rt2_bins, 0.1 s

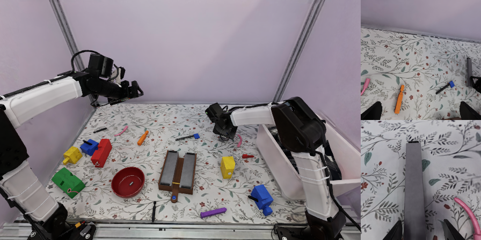R 466 -214 40, 60 -33 -73, -46 -89 2, 52. L 449 228 260, 68 -39 -63, -15 -91 40, 95. Camera -172 9 649, 77 2 -64, 2 -100 -1

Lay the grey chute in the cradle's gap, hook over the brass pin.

0 129 128 127 128 128 127 118 128 128 128 128 128 128 0
